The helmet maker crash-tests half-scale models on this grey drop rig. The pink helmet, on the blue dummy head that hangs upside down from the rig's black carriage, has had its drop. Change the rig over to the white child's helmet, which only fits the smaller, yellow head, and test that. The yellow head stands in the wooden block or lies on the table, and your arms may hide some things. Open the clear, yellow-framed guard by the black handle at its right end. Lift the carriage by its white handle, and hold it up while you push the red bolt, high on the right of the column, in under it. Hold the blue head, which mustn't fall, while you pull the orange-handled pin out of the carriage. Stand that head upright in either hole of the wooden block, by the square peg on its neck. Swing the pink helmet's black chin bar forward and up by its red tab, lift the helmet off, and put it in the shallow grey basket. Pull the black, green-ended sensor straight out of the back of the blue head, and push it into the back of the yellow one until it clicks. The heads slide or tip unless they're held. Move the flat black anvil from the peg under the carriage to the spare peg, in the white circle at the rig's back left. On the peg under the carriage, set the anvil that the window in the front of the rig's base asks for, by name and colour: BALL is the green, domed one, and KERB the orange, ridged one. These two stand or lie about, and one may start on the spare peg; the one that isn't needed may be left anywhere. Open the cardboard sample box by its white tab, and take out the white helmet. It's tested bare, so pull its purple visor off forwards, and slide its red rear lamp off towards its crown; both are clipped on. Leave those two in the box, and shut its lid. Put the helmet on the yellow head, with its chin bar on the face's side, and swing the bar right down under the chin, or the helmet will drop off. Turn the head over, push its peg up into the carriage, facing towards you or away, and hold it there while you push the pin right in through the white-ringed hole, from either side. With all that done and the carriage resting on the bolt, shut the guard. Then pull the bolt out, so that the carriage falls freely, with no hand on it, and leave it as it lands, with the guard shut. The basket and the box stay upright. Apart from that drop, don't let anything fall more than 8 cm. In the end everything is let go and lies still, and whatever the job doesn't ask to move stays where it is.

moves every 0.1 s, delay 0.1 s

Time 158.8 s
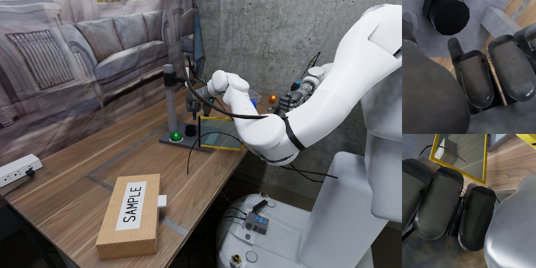C531 R580603473405525518519500598078e713534497 L495611463483598486423496563039e541565348

L475505487500487497500
L478505488500489497500
L480505489500489497500
L480504489500490498500
Re498497504 L484502492500492498500
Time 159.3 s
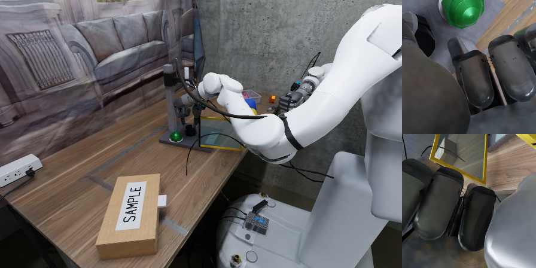C531 R580603473405525518519500598078e713534497 L483613457490598483411499546039e541565350

Re498497504 L490501494500495499500
L492500496500496499500
R501501502 L493502496500496499500
R500501502 L492502496500496499500
L494501497500496499500
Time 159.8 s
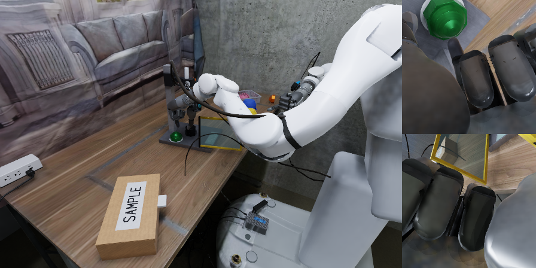C531 R580603473405525518519500598078e712533498 L479614454493598482408501539039e540565352

L494500497500496499500
L494500498500497499500
L494501497500497499500
L497500499
hold
